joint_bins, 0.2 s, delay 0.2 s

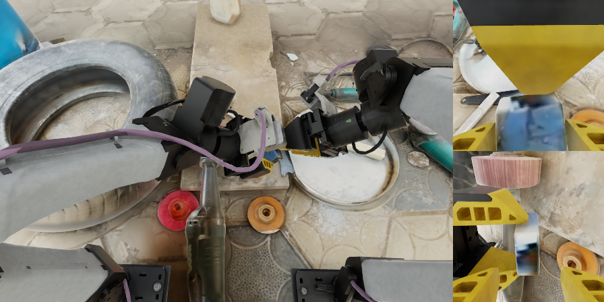R joints -1 84 59 -63 -47 -12, 248 -115 193, 3 73 -68, 21 -67 -71, 47. L joints -38 85 45 -3 31 35, 249 -68 168, 18 -79 -59, -98 -13 -13, 50. Camera 2 -1 625, 48 2 -88, 2 -100 -1

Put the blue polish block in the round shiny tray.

134 128 124 134 129 133 128 128 128 128 128 128 128 123
